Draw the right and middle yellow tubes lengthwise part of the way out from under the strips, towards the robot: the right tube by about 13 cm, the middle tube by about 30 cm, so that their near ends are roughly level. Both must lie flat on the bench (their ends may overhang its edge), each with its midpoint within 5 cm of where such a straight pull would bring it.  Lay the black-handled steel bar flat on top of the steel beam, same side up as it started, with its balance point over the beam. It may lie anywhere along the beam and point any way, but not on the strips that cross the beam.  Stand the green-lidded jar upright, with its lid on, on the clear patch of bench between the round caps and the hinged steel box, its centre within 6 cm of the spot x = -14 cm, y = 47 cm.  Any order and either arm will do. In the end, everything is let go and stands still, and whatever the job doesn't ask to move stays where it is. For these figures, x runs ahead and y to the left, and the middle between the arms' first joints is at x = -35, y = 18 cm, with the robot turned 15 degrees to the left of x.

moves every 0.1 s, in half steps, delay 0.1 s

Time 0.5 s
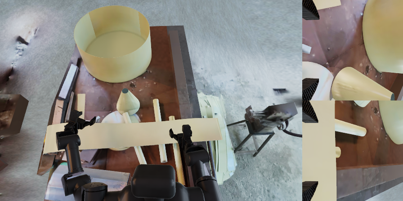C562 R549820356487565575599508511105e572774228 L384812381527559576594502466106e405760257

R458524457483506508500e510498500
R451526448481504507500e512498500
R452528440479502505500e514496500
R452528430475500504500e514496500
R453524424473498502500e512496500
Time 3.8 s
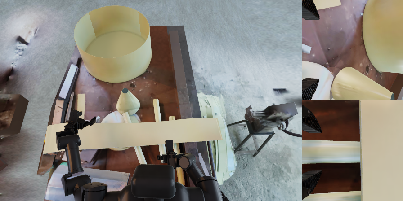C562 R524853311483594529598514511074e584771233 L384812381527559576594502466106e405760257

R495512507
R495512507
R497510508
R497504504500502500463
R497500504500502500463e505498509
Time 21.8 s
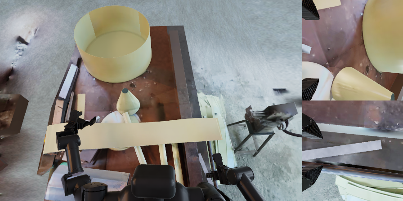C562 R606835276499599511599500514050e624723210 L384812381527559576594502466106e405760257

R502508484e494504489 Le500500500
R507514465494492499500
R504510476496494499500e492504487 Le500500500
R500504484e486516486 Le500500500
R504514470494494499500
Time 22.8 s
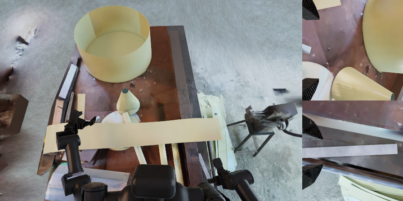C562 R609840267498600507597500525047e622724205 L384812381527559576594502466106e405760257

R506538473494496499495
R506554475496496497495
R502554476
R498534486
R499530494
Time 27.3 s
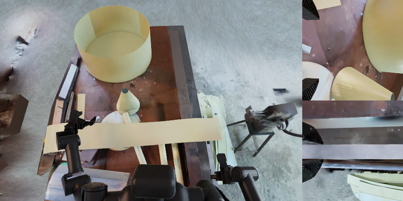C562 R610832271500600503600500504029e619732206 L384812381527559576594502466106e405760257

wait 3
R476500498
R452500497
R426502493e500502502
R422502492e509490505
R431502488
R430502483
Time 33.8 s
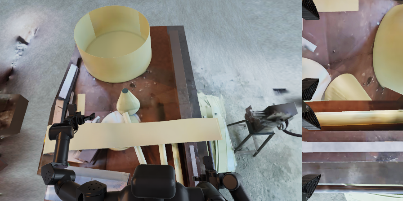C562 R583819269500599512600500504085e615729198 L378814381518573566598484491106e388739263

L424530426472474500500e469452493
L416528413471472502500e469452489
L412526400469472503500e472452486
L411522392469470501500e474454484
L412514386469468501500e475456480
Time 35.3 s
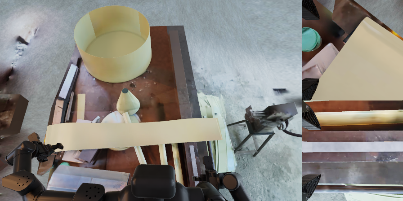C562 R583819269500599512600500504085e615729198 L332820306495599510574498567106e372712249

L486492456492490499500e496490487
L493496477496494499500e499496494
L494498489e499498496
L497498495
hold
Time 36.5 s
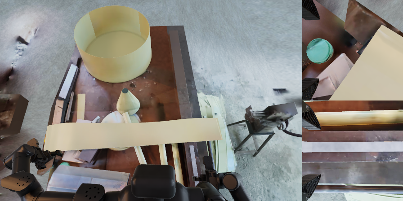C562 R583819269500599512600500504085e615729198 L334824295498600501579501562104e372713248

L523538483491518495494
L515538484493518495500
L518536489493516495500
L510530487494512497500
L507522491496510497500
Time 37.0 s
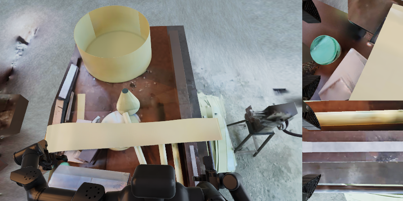C562 R583819269500599512600500504085e615729198 L339834291503600495588500548097e374717253

L503518492496508497500
L503518494496506499500
L505518497498506500500
L503516496498508498500
L503516494496508497500
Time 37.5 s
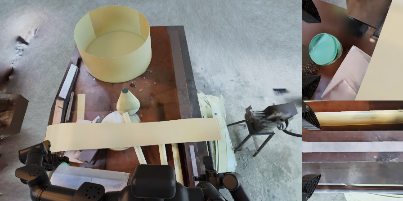C562 R583819269500599512600500504085e615729198 L340838289504600492591500542097e376720255

L505514497
L502506500
hold
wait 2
L502520498
L502536498500502500500
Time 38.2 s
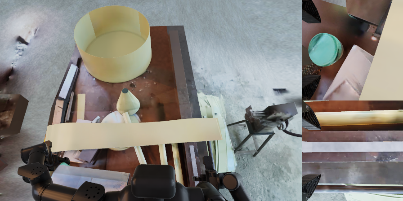C562 R583819269500599512600500504085e615729198 L340840289504600491592500540097e377722257

L503526494
L501522494
L501526496
L503528494
L501522496
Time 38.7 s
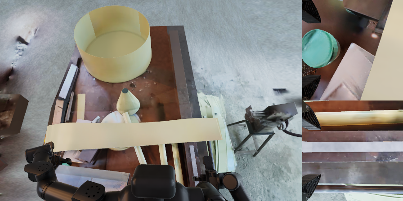C562 R583819269500599512600500504085e615729198 L341847289504600491592500539097e379727260

L499518496
L501516496
L499514496
L500516498
L500514498
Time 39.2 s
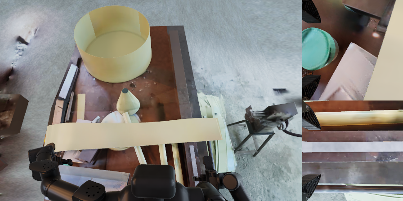C562 R583819269500599512600500504085e615729198 L341852288504599491592500539097e382730262

L500508498498502500467
L498502498498502500467
L500500500500500500472
L500498502500500500487
L500500502500500500488
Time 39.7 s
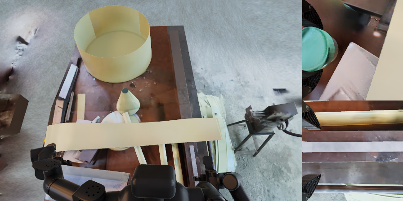C562 R583819269500599512600500504085e615729198 L341853288504599490592500538077e383732263

L500500502500500500488
L500500502500500500488
hold
hold
hold
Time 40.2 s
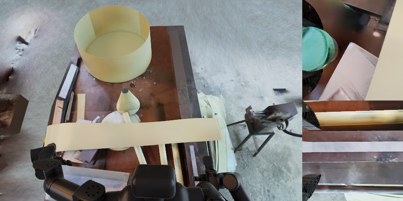C562 R583819269500599512600500504085e615729198 L341853288504599490592500538077e383731263

hold
L500478502
L497456504
L496428514502498500490
L497414520
L498410528
L500412530
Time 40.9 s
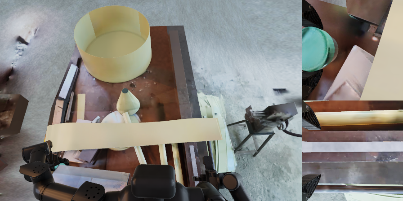C562 R583819269500599512600500504085e615729198 L340838289504599489592501539077e377722258

L500430528
L499446522
L498472512
L497490506
hold
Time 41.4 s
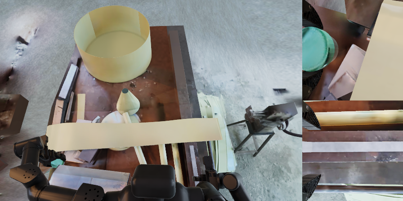C562 R583819269500599512600500504085e615729198 L339825293504599490592500539077e374715255

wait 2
L500494516504508501490
L499486534508516503490
L507482550514528504490
L512480552516534502490
L538482542510530501490
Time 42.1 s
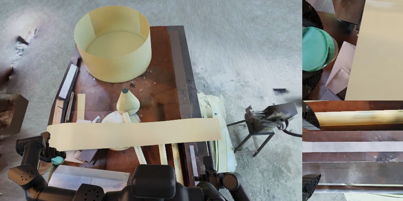C562 R583819269500599512600500504085e615729198 L340823300501600496597500525077e374713254

L560486533504524501490
L557488527502518500490
L557492513502512500490
L565496500500510500490
L574500495498512500490
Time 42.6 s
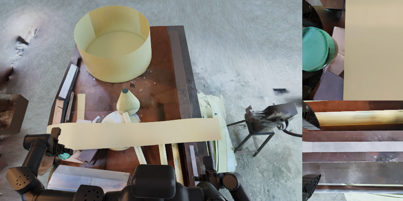C562 R583819269500599512600500504085e615729198 L353820307499600499600501508077e372710250

L551502496498508500490
L549502495498508500490
L560500493498510500490
L578500493496512497490
L549500495498508500490
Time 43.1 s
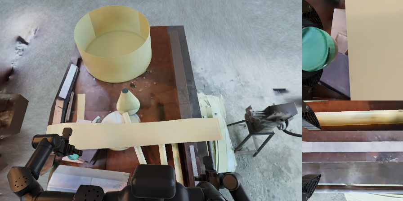C562 R583819269500599512600500504085e615729198 L369820306499600498600501500077e372710249

L549502497498508500490
L563504497498510500490
L579504498498512500490
L553502498500508500490
L553504496498508498490
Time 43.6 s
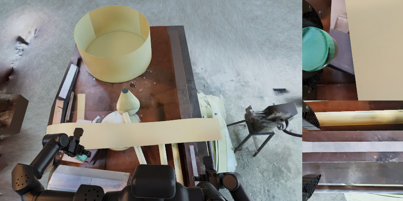C562 R583819269500599512600500504085e615729198 L383820305499600496600501492077e372711250

L561506495498510500490
L580506494498512500490
L553506494498508500490
L553506496498508498490
L561508497498510500490
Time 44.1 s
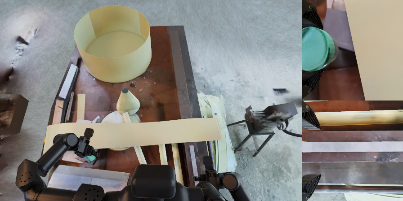C562 R583819269500599512600500504085e615729198 L397821305498600495599501485077e373713253

L581510496496512499490
L553508494498508500490
L553506496498508498490
L561508495498510500490
L580510496496512499490
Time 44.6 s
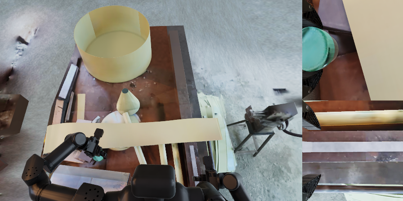C562 R583819269500599512600500504085e615729198 L412822304497600494597501478077e376717258

L553508494496508499490
L553508496498508500490
L561508495498508500490
L582510492496512497490
L551508496498508500490
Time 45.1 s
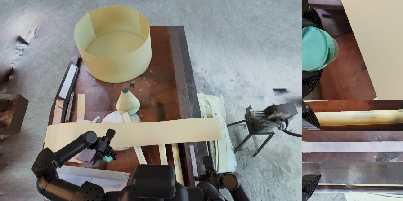C562 R583819269500599512600500504085e615729198 L428824304497600492595501470077e380722266

L547522495498508500490
L551536496498508500490
L564544493496510499490
L535528495498506502490
L515542496
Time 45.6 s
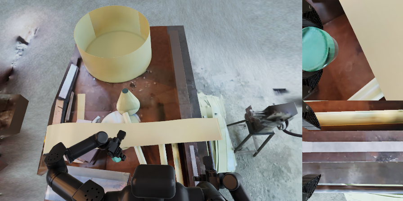C562 R583819269500599512600500504085e615729198 L441830304496600491593500463077e387729273

L505562497
L509568491
L507550491
L503540494
L503536496
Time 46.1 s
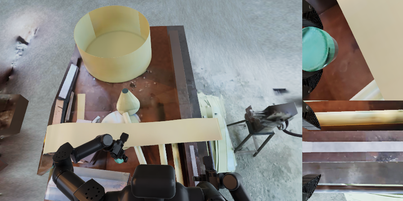C562 R583819269500599512600500504085e615729198 L443843304496600492593501462077e392735276

L501532494
L501528496
L501522496
L503518496
L503516496
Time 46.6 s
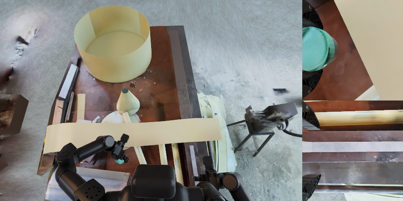C562 R583819269500599512600500504085e615729198 L443849304496600491593501462077e394737276

L501516496
L501518496
L501516496
L503508496498500500529
L503504496500500500529
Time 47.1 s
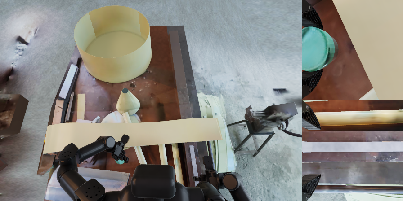C562 R583819269500599512600500504085e615729198 L443853304496600491593501462078e395739276

L503502496500500500524
L501502496500500500512
hold
L501502496
hold
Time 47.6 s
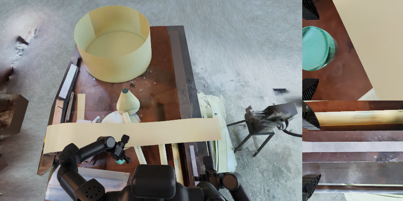C562 R583819269500599512600500504085e615729198 L443853304496600491593500462106e395738276

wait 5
L500474500
L498450500
L495420507503500496500
L490402513507500495500
L482396515520500491500
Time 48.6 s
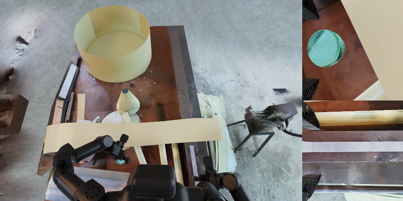C562 R583819269500599512600500504085e615729198 L442842302496600491593500462106e390734273

L475398517528500488500
L476420511524500489500
L486440510519502493500
L495468507511500496500
L499488506
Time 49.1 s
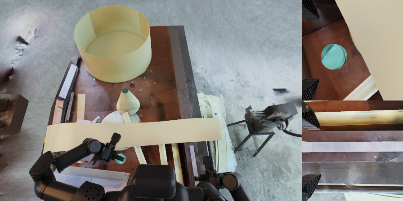C562 R583819269500599512600500504085e615729198 L437823304504600509593500462106e378722261

L501496504
L501496504
L501498504
L499498504
hold
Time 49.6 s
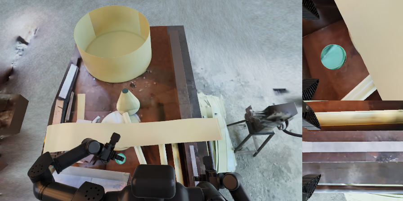C562 R583819269500599512600500504085e615729198 L437822305504599510593500462106e377721260

hold
hold
hold
hold
hold
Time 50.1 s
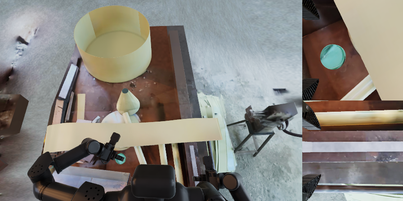C562 R583819269500599512600500504085e615729198 L437822305505599510593499463106e377721260

hold
hold
hold
hold
hold
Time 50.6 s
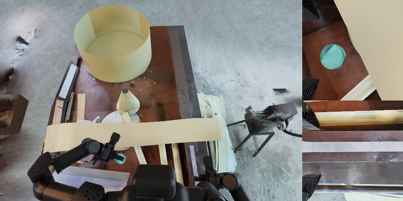C562 R583819269500599512600500504085e615729198 L437822305505599510593499463106e377721260

done
